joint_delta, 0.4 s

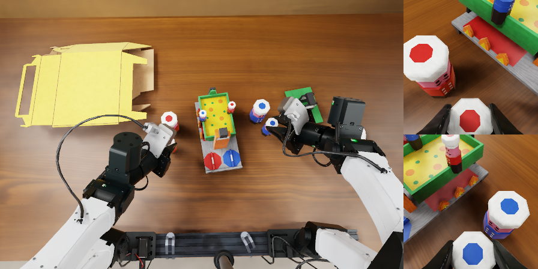R joints -8 76 37 -17 -43 -47, 304 -171 118, 48 63 -61, 79 -61 -1, 31. L joints -17 62 18 4 15 11, 264 113 91, 62 -48 -62, -60 -80 2, 31. Camera 61 29 791, 31 -1 -95, -2 -100 0

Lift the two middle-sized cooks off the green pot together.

R494547454583483489489 L501531466556510506489
